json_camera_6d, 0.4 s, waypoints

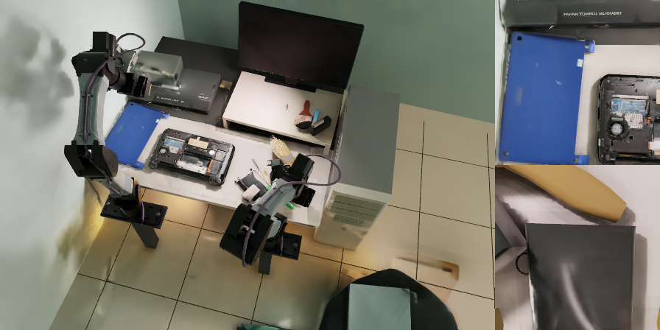R 158 91 1401, 18 15 97, 89 40 -22, 77. L -364 -239 1276, 11 5 99, 98 18 -12, 94. Camera 1284, 0 -51 -86
{"right": {"position": [0.158, 0.091, 1.401], "rotation": [0.420, -0.905, 0.065, 0.890, 0.396, -0.225], "gripper": 0.077}, "left": {"position": [-0.364, -0.239, 1.276], "rotation": [0.189, -0.982, 0.032, 0.975, 0.183, -0.122], "gripper": 0.094}}

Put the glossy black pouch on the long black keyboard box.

{"right": {"position": [0.161, 0.096, 1.417], "rotation": [0.426, -0.904, 0.042, 0.883, 0.405, -0.237], "gripper": 0.078}, "left": {"position": [-0.364, -0.239, 1.276], "rotation": [0.189, -0.982, 0.032, 0.975, 0.183, -0.122], "gripper": 0.094}}
